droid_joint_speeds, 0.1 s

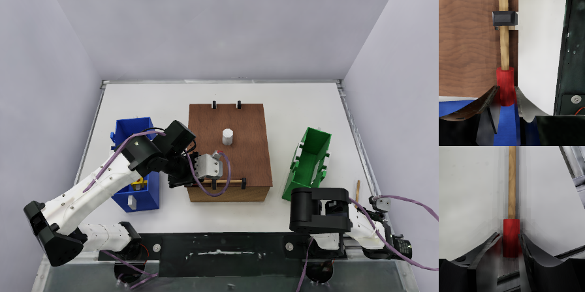R joints -101 57 17 -37 -53 -74, 86 -463 23, 76 -29 -59, -36 -93 0, 18. L joints -48 72 76 -69 16 40, 156 96 212, 7 -49 -87, -100 0 -8, 18. Camera -162 15 944, 51 -1 -86, -1 -100 0

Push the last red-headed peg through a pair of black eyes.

[0.00, 0.00, 0.00, 0.00, 0.00, 0.00, 1.00, -0.09, 0.06, 0.03, 0.06, -0.04, -0.08, 1.00]
